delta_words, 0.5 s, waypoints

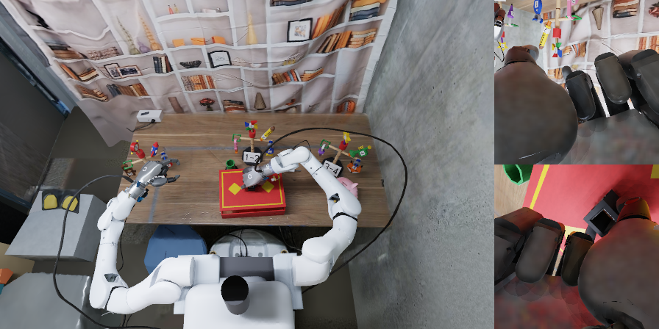R -8 1269 560, -3 97 25, 100 3 2, 35, tips -39 -142 234, -38 -187 234, -9 -140 134, 11 -142 126, 27 -153 114. L -335 1087 557, 77 58 26, -2 -39 92, 39, tips -42 145 229, -42 194 229, -13 148 138, 9 151 137, 24 157 120. Camera 1416, -2 88 47, 100 2 0

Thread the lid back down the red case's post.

R right 1 down 11 near 1 tipright 1 close 35t500500500i500500500 L left 1 tipaway 0 close 1t500499500i500500500
